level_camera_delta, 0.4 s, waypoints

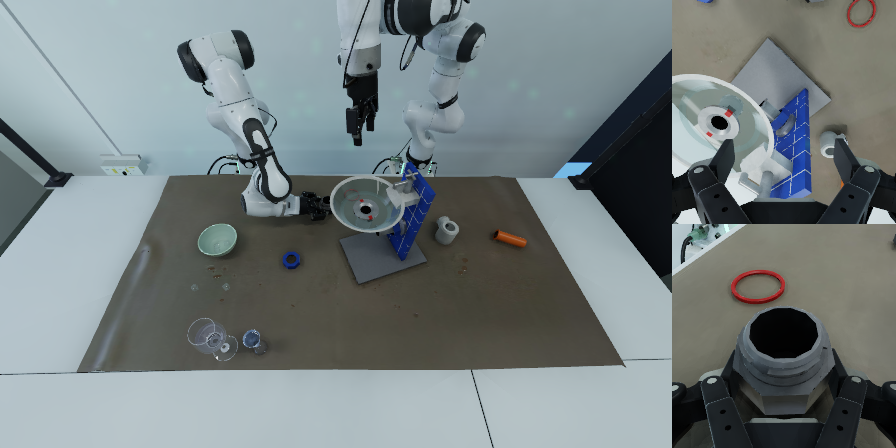R -17 861 717, 84 42 35, 38 1 -92, 67. L 87 456 623, 14 97 -18, 46 10 88, 86. Camera 878, 2 81 59, 100 -2 0

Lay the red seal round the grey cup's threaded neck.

R500500500500500500460 L502662586504444515499
